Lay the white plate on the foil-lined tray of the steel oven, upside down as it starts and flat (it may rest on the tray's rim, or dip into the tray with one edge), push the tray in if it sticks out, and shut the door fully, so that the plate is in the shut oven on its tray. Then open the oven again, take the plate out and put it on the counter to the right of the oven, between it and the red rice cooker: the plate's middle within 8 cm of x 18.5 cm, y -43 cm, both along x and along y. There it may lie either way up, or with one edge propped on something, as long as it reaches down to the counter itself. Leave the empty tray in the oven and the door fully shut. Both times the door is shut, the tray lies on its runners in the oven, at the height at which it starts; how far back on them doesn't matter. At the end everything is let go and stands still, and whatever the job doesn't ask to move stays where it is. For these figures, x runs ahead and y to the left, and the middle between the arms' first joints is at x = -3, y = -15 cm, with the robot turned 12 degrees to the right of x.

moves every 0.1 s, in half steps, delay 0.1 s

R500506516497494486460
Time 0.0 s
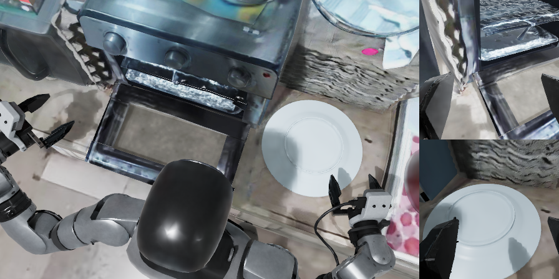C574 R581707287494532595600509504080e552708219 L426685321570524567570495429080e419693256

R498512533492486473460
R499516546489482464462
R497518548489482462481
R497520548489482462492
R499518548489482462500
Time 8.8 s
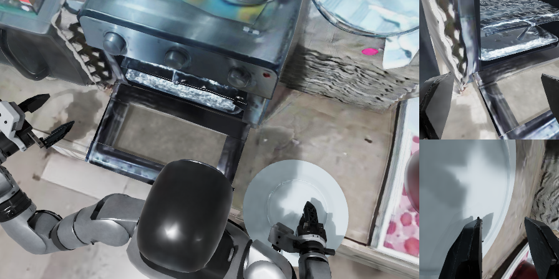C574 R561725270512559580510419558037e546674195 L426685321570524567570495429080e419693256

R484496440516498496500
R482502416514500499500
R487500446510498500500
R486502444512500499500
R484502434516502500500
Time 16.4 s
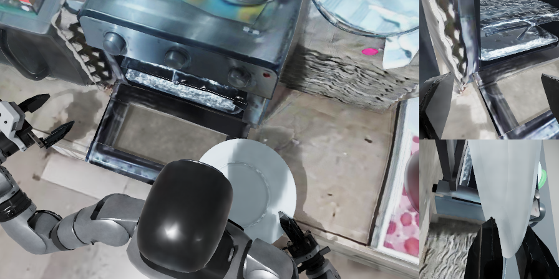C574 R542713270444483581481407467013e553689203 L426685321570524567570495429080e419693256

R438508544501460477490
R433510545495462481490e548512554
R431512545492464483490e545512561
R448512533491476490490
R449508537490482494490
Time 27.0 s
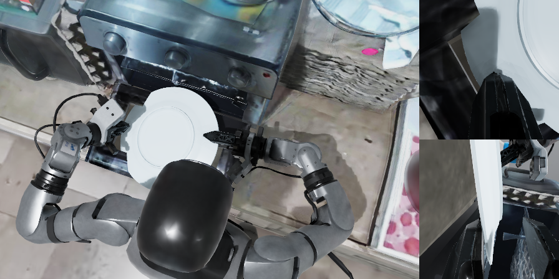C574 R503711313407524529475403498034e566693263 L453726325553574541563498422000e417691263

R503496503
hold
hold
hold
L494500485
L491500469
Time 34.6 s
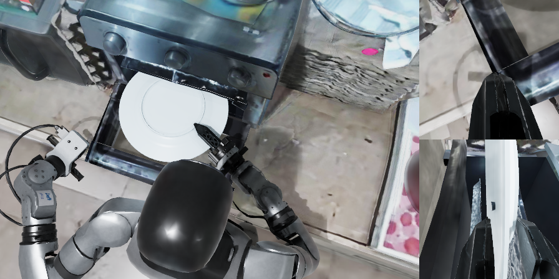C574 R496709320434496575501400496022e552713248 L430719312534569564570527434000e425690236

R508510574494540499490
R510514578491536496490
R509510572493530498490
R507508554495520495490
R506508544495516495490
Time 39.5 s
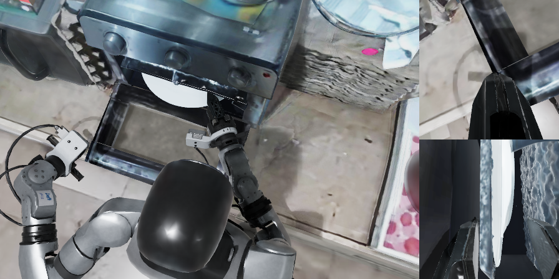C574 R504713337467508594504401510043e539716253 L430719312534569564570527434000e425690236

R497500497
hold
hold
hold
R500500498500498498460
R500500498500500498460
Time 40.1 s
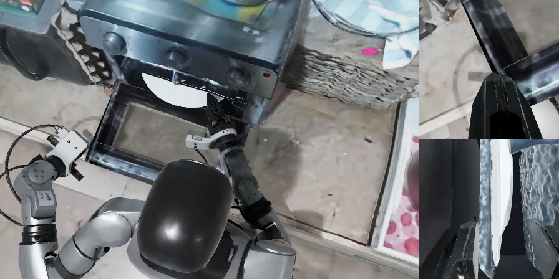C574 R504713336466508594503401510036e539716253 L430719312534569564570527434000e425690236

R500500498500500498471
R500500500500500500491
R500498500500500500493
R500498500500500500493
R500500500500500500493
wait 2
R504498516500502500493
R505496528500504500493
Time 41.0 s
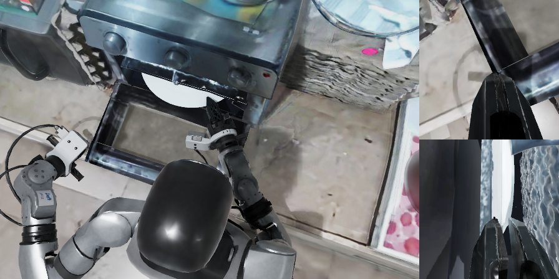C574 R503713336466509594502401511008e540716253 L430719312534569564570527434000e425690236

R506496534
R506496523
R505494519500504500493
R504492518
R505492519
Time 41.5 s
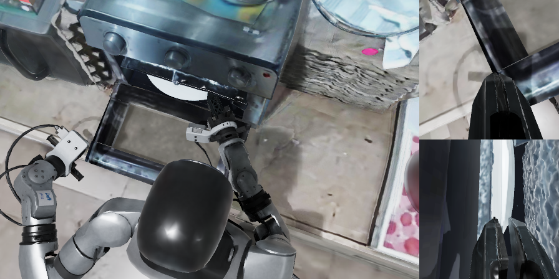C574 R504713341468510594501401511008e539715257 L430719312534569564570527434000e425690236

R505492519502504501493
R505492521
R505492521
R504492516
R502490508
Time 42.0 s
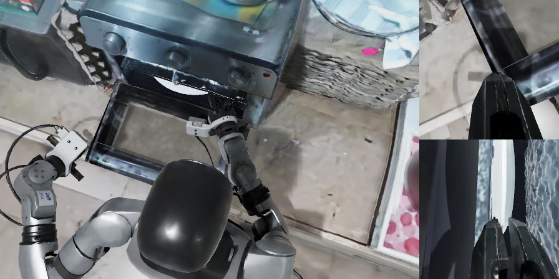C574 R505713344470511595500401512008e538714260 L430719312534569564570527434000e425690236

R501490504
R501490504
R501490504
R501490504
R501490504
R500492502
R500492502
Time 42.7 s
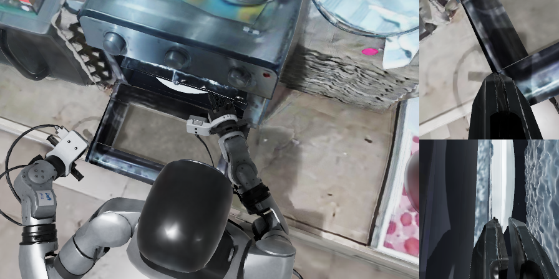C574 R505713345470511595501401512008e538714260 L430719312534569564570527434000e425690236

R499494502
R499494502
R500496500
hold
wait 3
R500500500500502500537 L505516486515506501500
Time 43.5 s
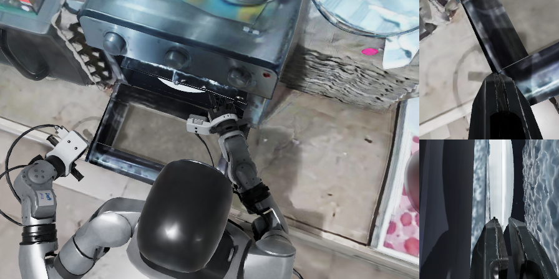C574 R505712345470510595502401511008e538714261 L429719312534569564570527434000e426691236

R500500500500502498537 L511532471529514499500
R500508500496500499527 L515544461537520501500
R500514498495500497508 L524546461540526503500
R501520494 L525546459540528503500
R505520488 L525548457540528503500
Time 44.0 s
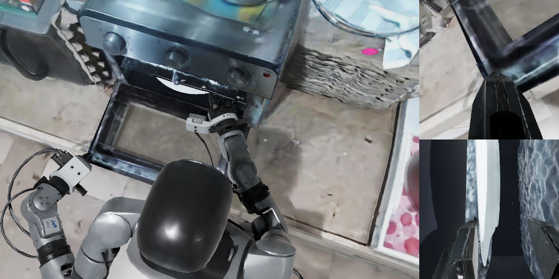C574 R505710345471508595503400509043e538714260 L431727305540553575566541437000e436698230

R513516462 L525546459537526501500
R520508438 L523544459535522500500
R515500443 L520530471525516500500
R515492443502494500500 L519528483518510498500
R522496435500492498500 L517526494516508496500
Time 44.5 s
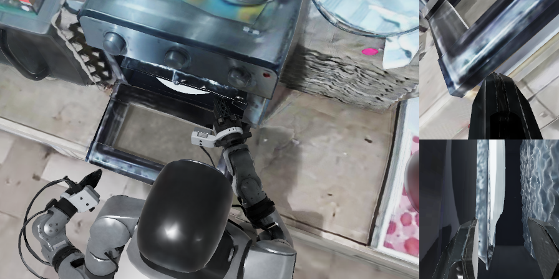C574 R508711336471509595502401510043e541716252 L434736298551534579556557439000e441707234

R523500433498492499500 L518530498516506496500
R523492433500490502500 L515520503510504498500
R531494431500488500500 L512510507505502497500
R536494426500486500500 L511506512
R522492447500488502500 L511506510
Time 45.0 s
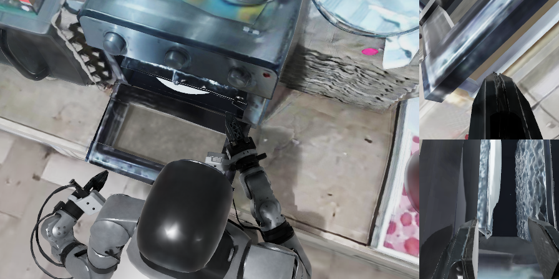C574 R515710322465509593499400509043e550714238 L437741298553527580555561443000e441711240

R522492447501488504500 L509500510
R529494440500490502500 L508496515
R538498427498488500500 L509494519
R525494449500490502500 L508494515
R532496451500494502500 L506496509
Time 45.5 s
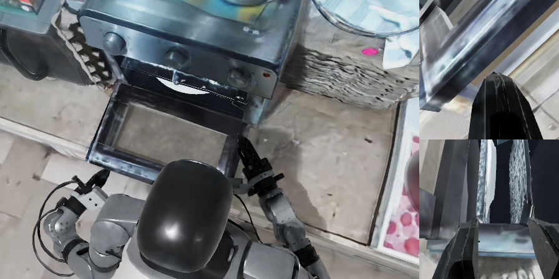C574 R522708309456507590498400507043e559704225 L438741301554527580555560442000e442712241

R540498445 L506496507
R552502432496496499500 L505496505
R536496454 L505496505
R541498457500500502500 L505496505
R552502452499506502500 L505496505
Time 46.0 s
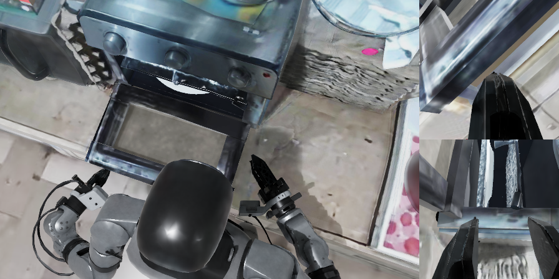C574 R529706297452505588498400505043e564691215 L438741301553528580555560442000e442712240

R560510442494508499500 L505496505
R548504460498506499500 L505496505
R544502467500506498500 L505496505
R542508469498506499500 L505496505
R540512468493506498500 L505496505
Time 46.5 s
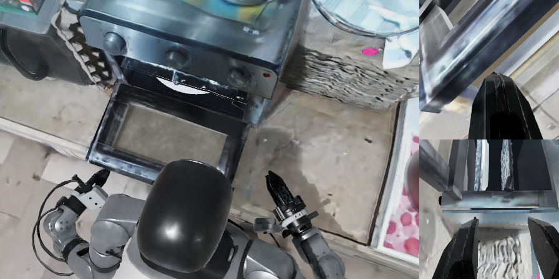C574 R537706288454503589499400503043e563680208 L438741301553528580555560442000e442712240

R533512474495506497500 L505496505
R529512477495506497500e490484486 L505496505
R526512481495506497500 L505496505
R524514482493504498500 L505496505
R522514482493504498500 L505498505
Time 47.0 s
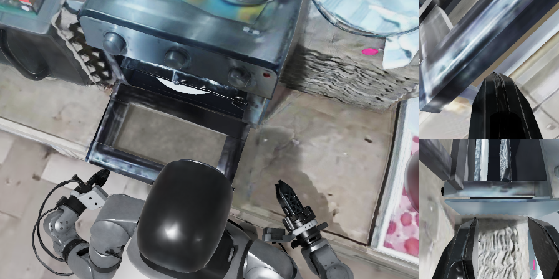C574 R542705283456502590499400502043e562676206 L438741301553528580555560442000e442712240

R522514482491504498500 L505496505
R521514485491504498500 L505496505
R519514485491504498500 L505496505
R516514490493504498500 L505496505
R513514493493504498500 L505496505e508508506
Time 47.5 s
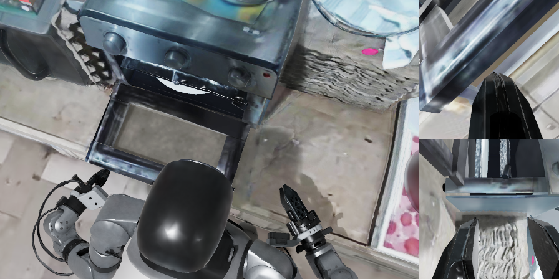C574 R544705281457503590499400503043e562674205 L438741301553528580555560442000e443712240

R511516493493504498500 L505498505
R511516493491504498500 L503496503
R513514493491504498500 L503496503
R509512496493504498500 L503496503
R506506499 L503496505
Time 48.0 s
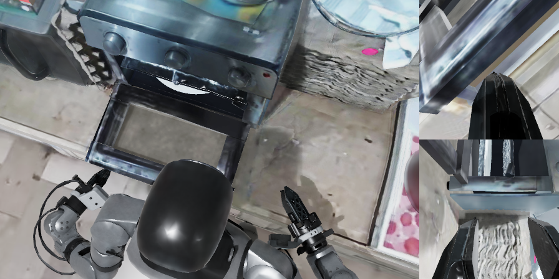C574 R545706280457505590498400505043e561674205 L438741301554528580555560442000e443713241

R504504499 L503496505
L503496505
L503496503
L503496503
L503496503
L503474503
L502452501506502499500
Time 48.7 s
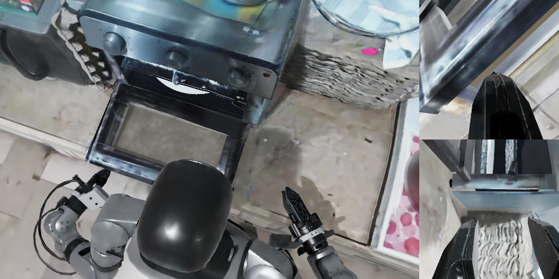C574 R546707280459506591498400506043e561673205 L438741301554528579555559441000e443712240

L502426501505502495500
L500414502502500491500
L504400507497498486500
L505392511493496481500
L506390517491494478500
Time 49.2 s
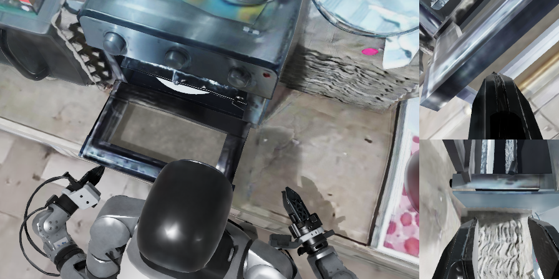C574 R546707280459506591498400506043e561673205 L438726300555529579557555440000e442705231

L509390522488494476500
L511394530486494477500
L513396536484492477500
L515402544484492477500
L516406550484492477500e449436520
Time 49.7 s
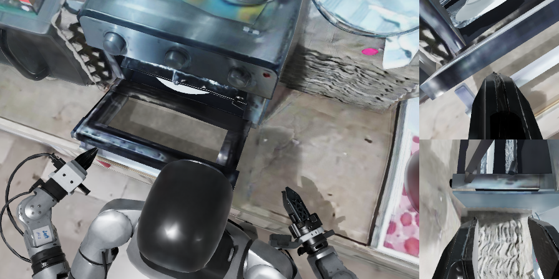C574 R546707280459506591498400506043e561673205 L440704305556530578568538437000e434689227

L517414555484492477500
L518420559480490478500
L517428564483490481500
L516434568486490485500
L513444565491492490500
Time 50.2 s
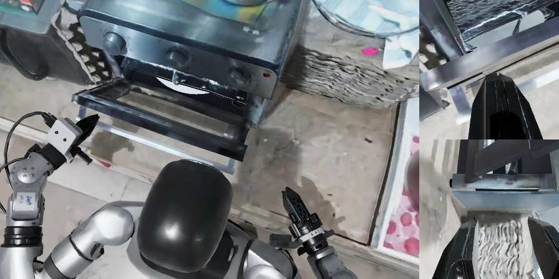C574 R546707280459506591498400506043e561673205 L446686319557530576574520436000e422675236

L507452562493492496500
L503460555498494499500
L498466552500492500500
L497470548502492500500
L497472546502494500500
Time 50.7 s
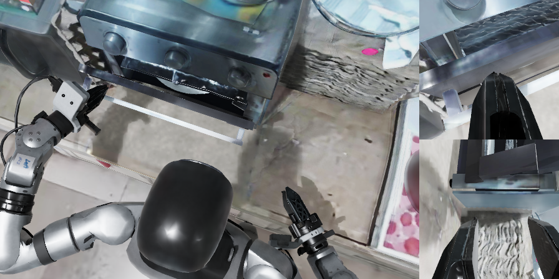C574 R546707280459506591498400506043e561673205 L451678331558532575575515436000e416667250

L491478531
L490480527502494500500
L492480527502494500500
L490480527502494500500
L482474502
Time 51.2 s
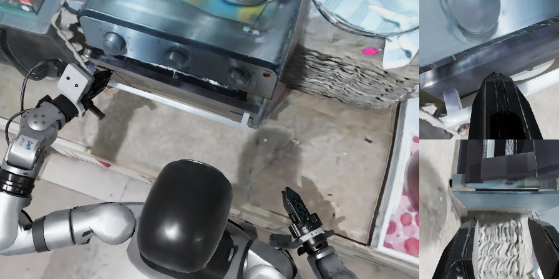C574 R546707280459506591498400506043e561673205 L453676337558533575575515436000e416664257

L475464481504494501500
L479468482504496501500
L490472494506498501500
L492480502506498499500
L490482502506498499500
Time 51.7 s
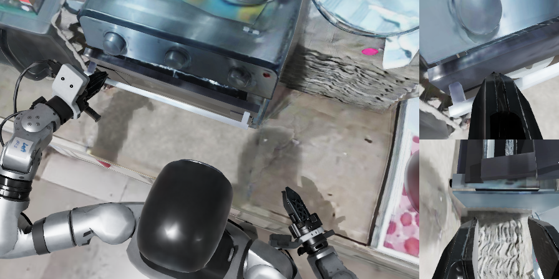C574 R546707280459506591498400506043e561673205 L451674335556534575576514437000e416664255

L488482503506498499500
L489482505506496499500
L489484505506496501500
L493490504
L497494503
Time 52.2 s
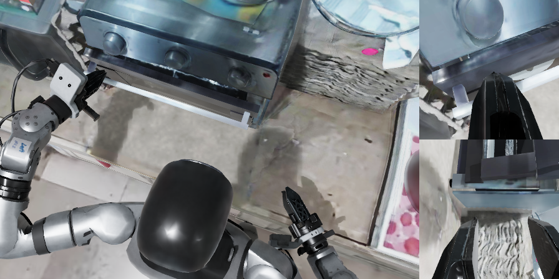C574 R546707280459506591498400506043e561673205 L451672335556533576576515437000e416664255

L496496501
hold
hold
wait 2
L501518504
L502534508498500500500
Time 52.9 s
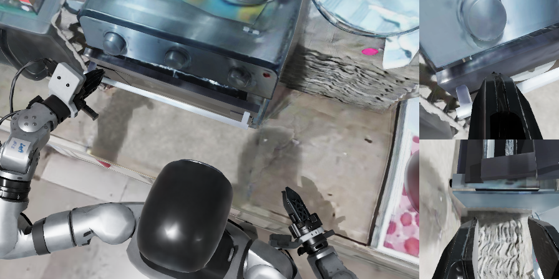C574 R546707280459506591498400506043e561673205 L450672336556532577577516438000e416664255

L502550510
L502554510
L502546500
L499546486492502502500
L490552465486500503500
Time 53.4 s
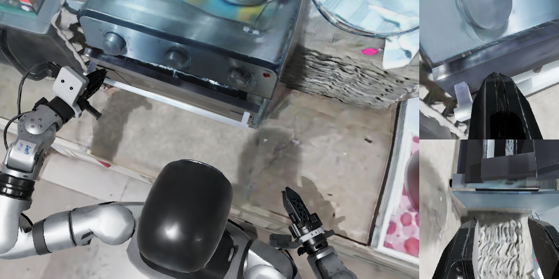C574 R546707280459506591498400506043e561673205 L450676338556526578577518439000e416666254

L484556450484500504500
L482566434485500506500
L481570428487502507500
L486564444485502506500
L487566447488502509500
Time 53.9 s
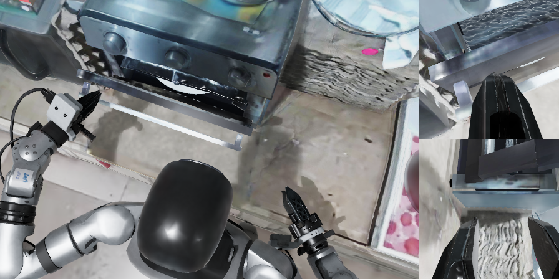C574 R546707280459506591498400506043e561673205 L446681326556525579577520439000e418671243

L484572442493504512500
L490568449492504510500
L489570453495504514500
L487576447496506517500
L491570455495506514500
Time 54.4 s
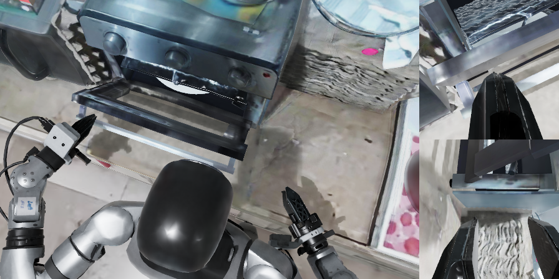C574 R546707280459506591498400506043e561673205 L443689316556525579574529439000e424678232

L492572459497506515500
L492578457499504515500
L496570464497504513500
L497570470499504513500
L495574472505506513500
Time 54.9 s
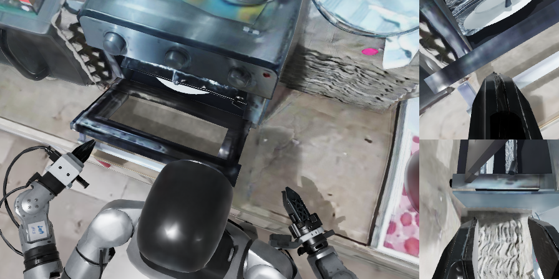C574 R546707280459506591498400506043e561673205 L440701307555527579569540439000e433687226

L499564478504506509500
L500566482505506511500
L500570484509504512500
L504556489509504510500
L506558492511506512500
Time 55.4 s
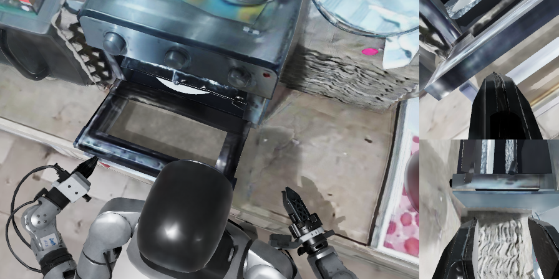C574 R546707280459506591498400506043e561673205 L437716301553529580563549440000e439697227

L509562494513510513500
L509550496510508508500
L512546499508508508500
L513548501510508506500
L513552503508508506500
